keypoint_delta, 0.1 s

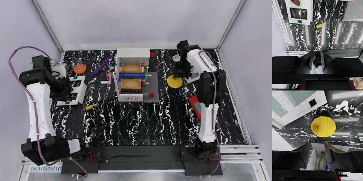R 231 874 650, 8 98 16, -10 16 -98, 47. L -334 714 393, 9 93 36, 99 -11 2, 26. Camera 959, -1 86 52, 100 1 0

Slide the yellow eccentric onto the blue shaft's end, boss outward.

R505495507522500498506500491 L500500500496500500504500500
